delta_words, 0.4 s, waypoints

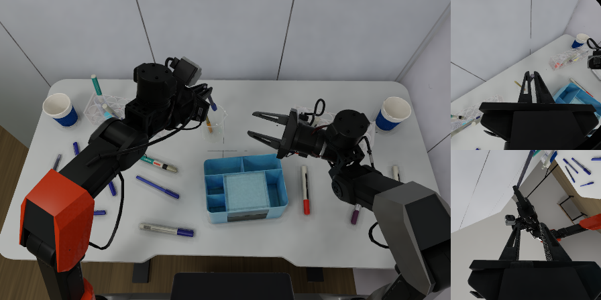R 56 577 352, -94 0 34, -24 70 -67, 34. L -49 583 445, 54 37 76, 80 6 -60, 8. Camera 853, -1 89 45, 100 1 0

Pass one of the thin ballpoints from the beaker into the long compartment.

R right 0 tipaway 0 close 1 L left 11 up 49 near 74 tipaway 10 cw 5 tipright 22 close 8
